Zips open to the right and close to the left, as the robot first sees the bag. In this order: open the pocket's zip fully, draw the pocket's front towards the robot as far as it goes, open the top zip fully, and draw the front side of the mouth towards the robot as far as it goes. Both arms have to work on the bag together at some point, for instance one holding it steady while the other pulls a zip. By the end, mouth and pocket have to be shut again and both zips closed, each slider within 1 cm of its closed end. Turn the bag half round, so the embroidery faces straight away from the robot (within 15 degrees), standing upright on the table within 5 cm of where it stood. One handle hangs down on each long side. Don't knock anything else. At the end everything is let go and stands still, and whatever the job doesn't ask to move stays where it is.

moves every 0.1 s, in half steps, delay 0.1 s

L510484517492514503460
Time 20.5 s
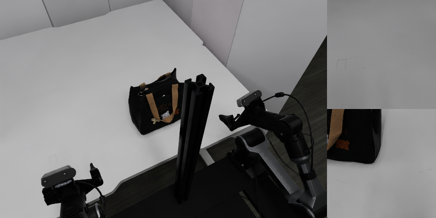C552 R561679384452555568581498558100 L434675322471553580593495537101

L519468533484526507460
L527454552479538509460
L530448559482542508468
L529450568482544508481
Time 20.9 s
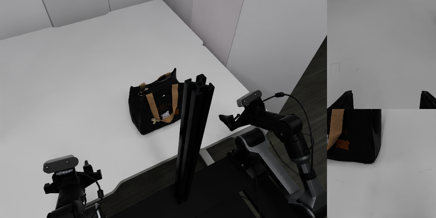C552 R561679384452555568581498558100 L436670327480559578597502524047

L529452574484546507494
L526456579484546507500
L525460583487544506500
L519472559492532503500
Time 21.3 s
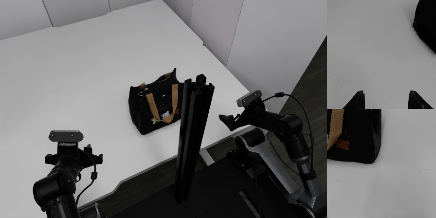C552 R561679384452555568581498558100 L440663339496566575600508498035

L519478561493530501500
L514476572494530504500
L509478568497526503500
L513480574499530504500
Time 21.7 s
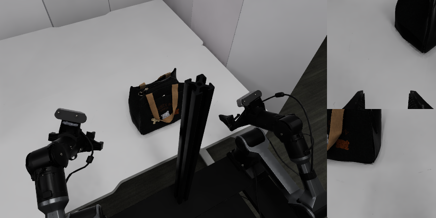C552 R561679384452555568581498558100 L442660349508571570598509480035

L517482582499534502500
L514484579500530500500
L515490581502532501500
L515494586503532499500
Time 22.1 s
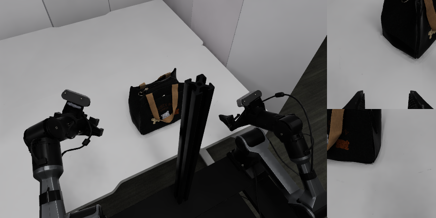C552 R561679384452555568581498558100 L444659361519574565592510463035

L515496588503532499500
L516502588503530499500
L516508590505530498500
L519508587505530498500
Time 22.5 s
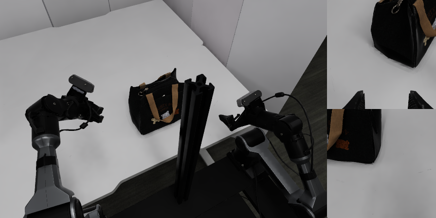C552 R561679384452555568581498558100 L445661374530575559584508447035

L518514589508530497500
L519518587508530497500
L520522585508528497500
L520526584508528497500
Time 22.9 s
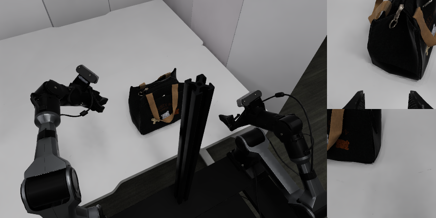C552 R561679384452555568581498558100 L447665388540574555575509434035

L521530582508526497500
L520530575509524495500
L517518554506516496500
L515516545506512496500
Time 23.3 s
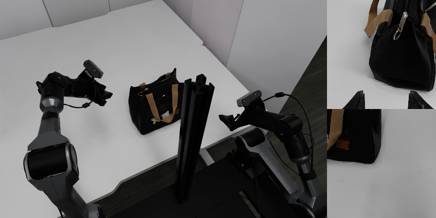C552 R561679384452555568581498558100 L449671400548572550565510424035

L514514540506512496500
L515514538508512497500
L515514534506510496500
L514510529506508496500
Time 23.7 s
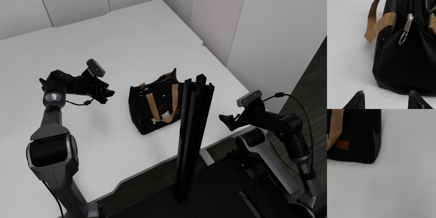C552 R561679384452555568581498558100 L450675406552571549560511421035

L513506527504506495500
L512506524503506497500
L513504522503506497500
L511506522503506497500
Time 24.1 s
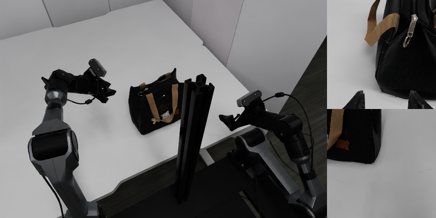C552 R561679384452555568581498559100 L450677409553570548558511419035

L512504520504504495500
L512500513503504497500
L511496511
L510494508
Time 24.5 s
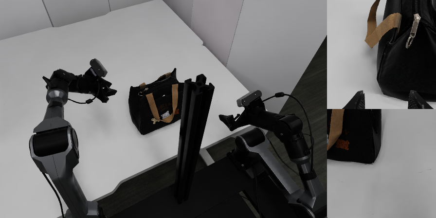C552 R561679384452555568581498559100 L451679410555569547556512418035

L510496508
L508498507
L508498507
L507496505
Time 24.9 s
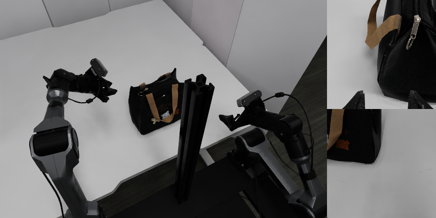C552 R561679384452555568581498559100 L451678411555569547556512418035

L505496504
L503498503
hold
hold
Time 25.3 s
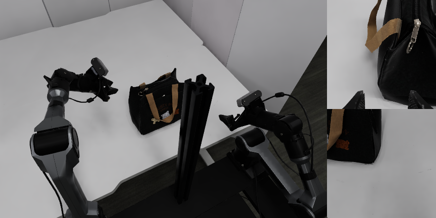C552 R561679384452555568581498559100 L452678412556568547555512418035

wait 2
L520516514500508500500
L543530528500516500500
L542530525500516500500
L545534527498520499500
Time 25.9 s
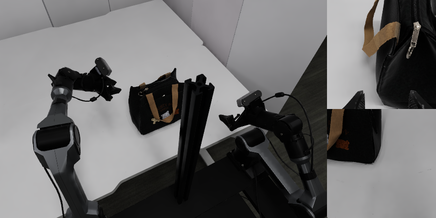C552 R561679384452555568581498559100 L456681414558568545551512415035

L549538533500524500500
L539530522500520500500
L540530514498520499500
L540528512498522499500
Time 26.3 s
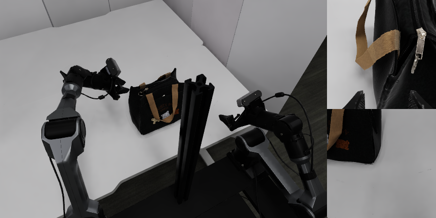C552 R561679384452555568581498559100 L462687420562568539543513411035

L540526512498522499500
L538528507498520499500
L533526504496514499500
L531524504498510499500
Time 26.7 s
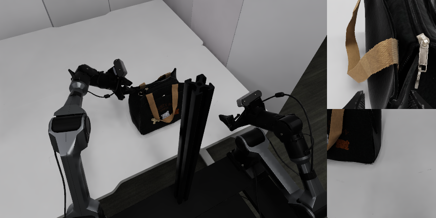C552 R561679384452555568581498559100 L468692424565568533534513407035

L522514500498506499500
L512506498
R480498522496500509460 L503500497499502497465
R462496547491500516460 L501498498501500498465
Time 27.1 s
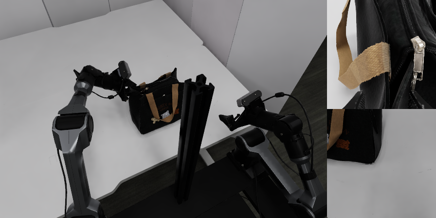C552 R561679385452555568581498559093 L472695424567568530531512406028

R447494563489502523460 L498498499500498500480
R438496568487504527472 L486498481498488499484
R435502567488504530485 L475498464498480499484
R434506564487504527500 L467498454498472499484
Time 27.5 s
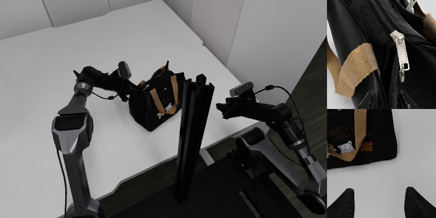C552 R553679394446554564581511558040 L471695423566568532533512406017

R432514557487506527500 L462496455500470500490
R431522554487506527500 L457496457500466500490
R431526550485508526500 L459494458500466500490
R431534543485510526500 L472492474503476499490
